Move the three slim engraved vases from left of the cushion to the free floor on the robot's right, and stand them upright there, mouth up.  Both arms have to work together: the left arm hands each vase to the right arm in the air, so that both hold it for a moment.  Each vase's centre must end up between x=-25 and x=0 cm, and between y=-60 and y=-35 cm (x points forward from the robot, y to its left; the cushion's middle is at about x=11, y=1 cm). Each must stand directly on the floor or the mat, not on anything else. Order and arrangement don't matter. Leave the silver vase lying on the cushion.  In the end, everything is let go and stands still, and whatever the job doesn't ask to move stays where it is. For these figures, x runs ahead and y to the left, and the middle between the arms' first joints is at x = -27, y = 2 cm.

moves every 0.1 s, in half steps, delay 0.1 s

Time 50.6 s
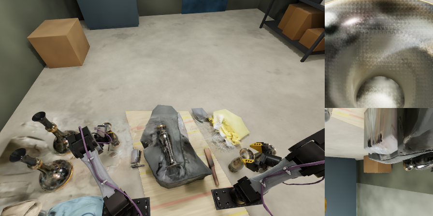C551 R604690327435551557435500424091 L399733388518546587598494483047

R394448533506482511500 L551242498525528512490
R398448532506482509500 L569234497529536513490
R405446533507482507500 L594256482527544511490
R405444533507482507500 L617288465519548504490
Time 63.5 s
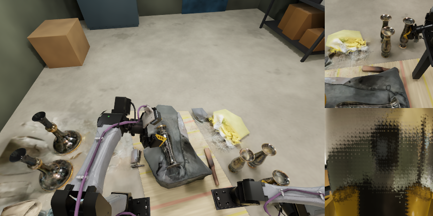C551 R654746304505549587400498506065 L500634331589543514517496402093

R492506502
R492504502
R490504502
R490504502
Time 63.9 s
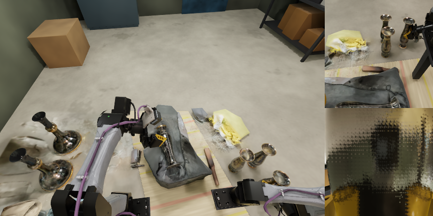C551 R654746304505548588400498507065 L500634331589543514517496402093

R490504502496498503529
R492504502496498503529
R492504502496498503525
hold
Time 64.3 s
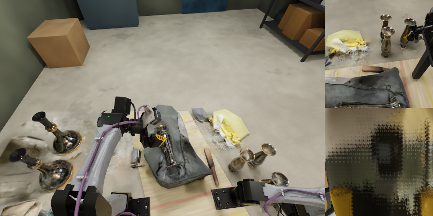C551 R653746304504549587400496507091 L500634331589543514517496402093

R502494502
R502494502
R504478477503502493500
R505462452506504491500
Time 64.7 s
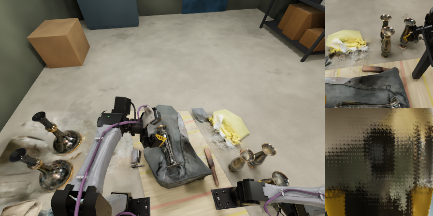C551 R652747304503550587400495506091 L500634331589543514517496402093

R506432426506510489500
R509404409504514489500
R516398424501512485500
R514408446499506486500
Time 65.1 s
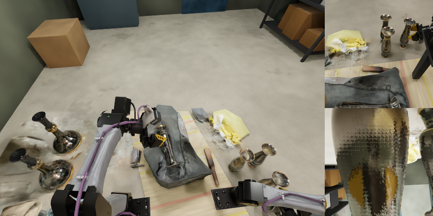C551 R652740294509548587401495513091 L500634331589543514517496402093

R505442473500500492500
R498468490
R499480494
R503484493498498492500
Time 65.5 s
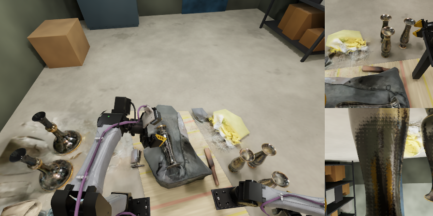C551 R652733290511547588401496515091 L500634331589543514517496402093

R507484493498498492500
R509484492498500492500
R509486492498500492500
R509488492498500492500
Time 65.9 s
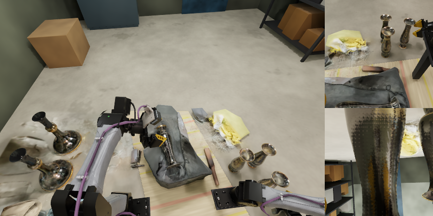C551 R651732290511546588401496514091 L500634331589543514517496402093

R507492495
R504496497
R502500498
R500500500
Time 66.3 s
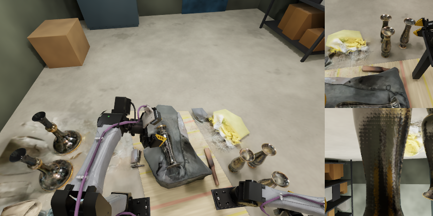C551 R652731289512547588401499514091 L500634331589543514517496402093

hold
hold
hold
hold
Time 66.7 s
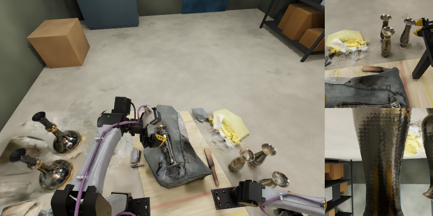C551 R652731289512547588401499514091 L500634331589543514517496402093

hold
hold
hold
hold
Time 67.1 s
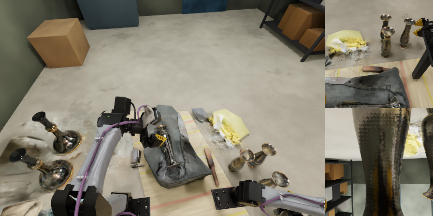C551 R652731289512547588401499514091 L500634331589543514517496402093

hold
hold
hold
hold
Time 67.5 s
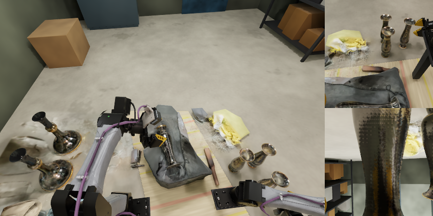C551 R652731289512547588401499514091 L500634331589543514517496402093

done
